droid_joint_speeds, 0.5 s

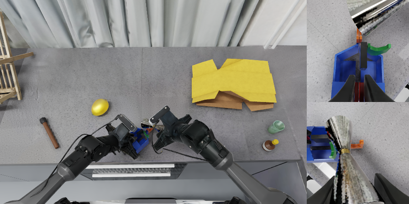R joints 42 81 -78 -1 61 1, 263 -51 162, 38 32 -87, 67 -74 2, 42. L joints -39 74 -55 -10 39 14, 255 68 103, 40 -44 -81, -72 -69 1, 9. Camera 6 -14 864, 47 0 -88, 0 -100 0

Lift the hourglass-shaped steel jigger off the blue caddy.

[0.02, -0.43, 0.42, -0.01, 0.08, 0.02, 0.69, 0.00, 0.00, 0.00, 0.00, 0.00, 0.00, 0.97]
